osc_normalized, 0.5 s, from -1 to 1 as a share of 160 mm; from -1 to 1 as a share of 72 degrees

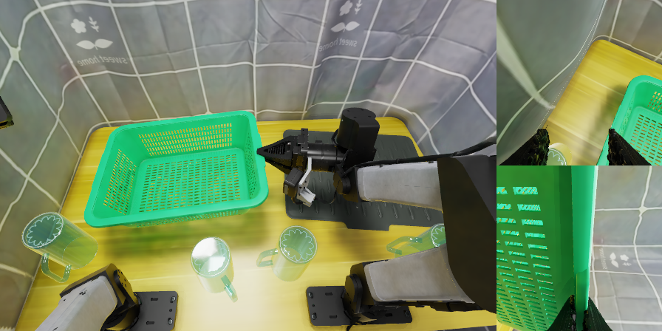R 266 -45 174, 18 98 -9, 4 9 100, 6. L 194 341 350, 61 35 -71, 50 -87 -1, 40. Camera -67 3 592, 59 -3 -81, -3 -100 2

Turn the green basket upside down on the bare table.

[-0.001, -0.001, -0.002, 0.000, 0.000, 0.000, 1.00, 0.000, 0.000, 0.000, 0.000, 0.000, 0.000, 0.15]
